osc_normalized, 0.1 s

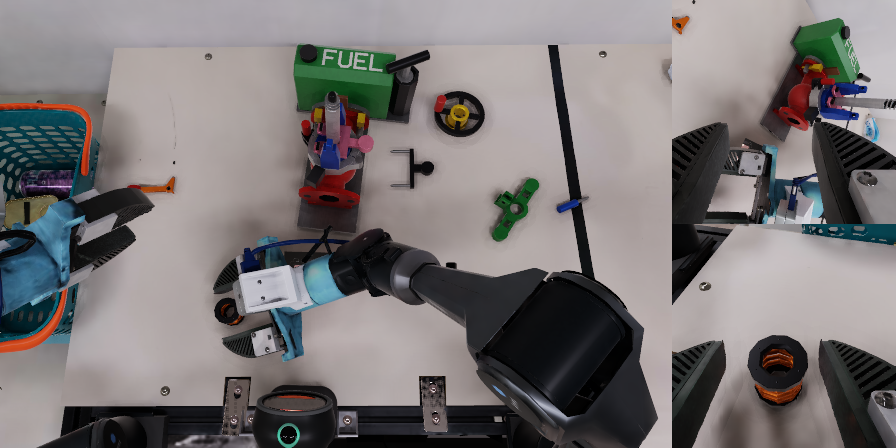R 173 142 37, -21 84 -50, 97 25 1, 62. L 258 219 208, 61 -48 -63, 33 -57 75, 57. Camera 106 -15 709, 28 1 -96, 0 -100 -1

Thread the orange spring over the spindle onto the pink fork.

[0.002, 0.000, 0.003, 0.000, 0.000, 0.000, -0.33, 0.000, 0.000, 0.000, 0.000, 0.000, 0.000, -0.24]
